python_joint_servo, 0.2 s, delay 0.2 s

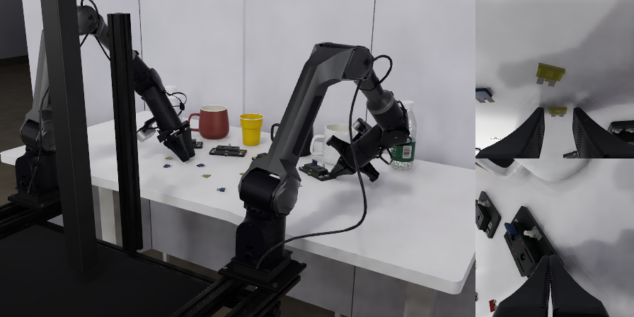R joints -16 122 -74 58 60 -67, 419 -251 19, 21 70 -69, 31 -71 -63, 0. L joints -13 105 -54 -48 38 -80, 323 135 16, 11 -49 -86, 98 22 0, 27. Camera -826 -796 500, 79 53 -32, 56 -83 0
right.servo_j([-0.288, 2.123, -1.291, 1.006, 1.042, -1.167])
right.gripper.move(0.000)
left.servo_j([-0.219, 1.828, -0.941, -0.830, 0.666, -1.390])
left.gripper.move(0.027)

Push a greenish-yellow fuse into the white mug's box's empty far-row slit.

right.servo_j([-0.291, 2.121, -1.289, 1.019, 1.051, -1.175])
left.servo_j([-0.218, 1.835, -0.940, -0.828, 0.664, -1.388])
left.gripper.move(0.017)
